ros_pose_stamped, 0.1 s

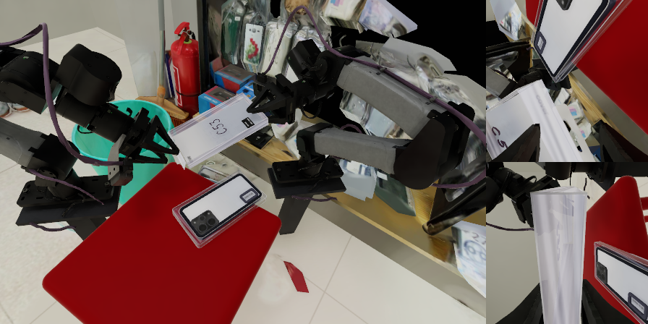R 13 -128 531, -27 93 -23, 6 -23 -97, 23. L -46 60 483, -14 -77 -63, 25 59 -77, 41. Camera -415 2 861, 65 -18 -74, -18 -98 9
right_pose: {position: {x: 0.0129, y: -0.1283, z: 0.5306}, orientation: {x: -0.778, y: -0.110, z: 0.087, w: 0.613}}
right_gripper: {position: 0.0225}
left_pose: {position: {x: -0.0460, y: 0.0597, z: 0.4828}, orientation: {x: -0.143, y: -0.890, z: 0.432, w: 0.008}}
left_gripper: {position: 0.0408}

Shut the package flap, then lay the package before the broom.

right_pose: {position: {x: 0.0113, y: -0.1280, z: 0.5366}, orientation: {x: -0.769, y: -0.113, z: 0.089, w: 0.622}}
right_gripper: {position: 0.0157}
left_pose: {position: {x: -0.0430, y: 0.0711, z: 0.4748}, orientation: {x: -0.142, y: -0.894, z: 0.426, w: 0.005}}
left_gripper: {position: 0.0402}
